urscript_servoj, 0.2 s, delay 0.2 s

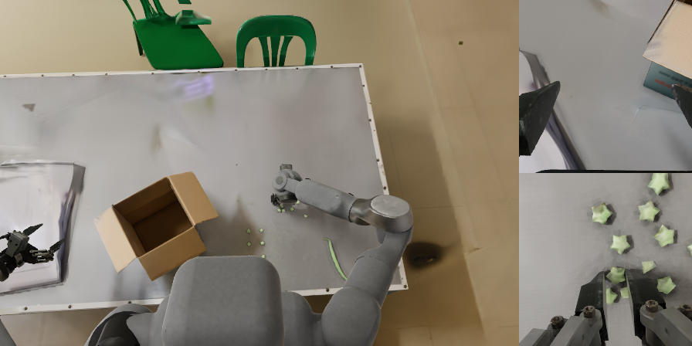R joints 4 57 -72 78 136 -28 52, 480 -142 12, 9 1 -100, 1 -100 -1, 19. L joints 102 -45 -87 -86 -24 10 74, 305 582 274, 71 -38 -59, -49 -87 -3, 88. Camera -1 -36 1453, 39 -1 -92, 0 -100 1
servoj([0.0695, 0.9930, -1.2646, 1.3586, 2.3792, -0.4915, 0.8996]) # right
rq_move(201) # right
servoj([1.7831, -0.7821, -1.5246, -1.5067, -0.4265, 0.1792, 1.2847]) # left
rq_move(0) # left

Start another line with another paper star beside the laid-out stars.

servoj([0.0917, 0.9986, -1.3021, 1.3546, 2.3999, -0.4736, 0.8845]) # right
rq_move(216) # right
